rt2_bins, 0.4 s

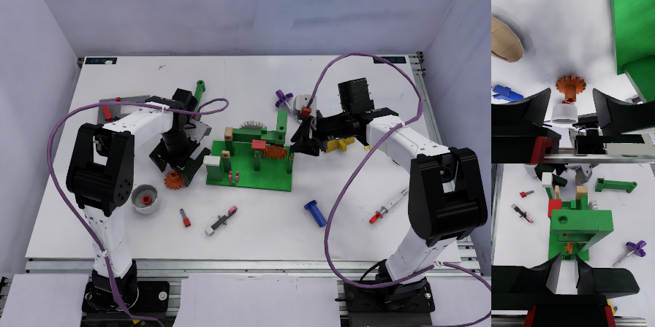R 353 -98 137, 12 88 -46, 99 -13 1, 25. L 326 218 27, -1 0 -100, -53 -85 0, 84. Camera -155 3 955, 48 2 -88, 0 -100 -2

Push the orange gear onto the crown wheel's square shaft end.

0 128 128 128 128 128 128 179 127 129 125 128 128 128 0
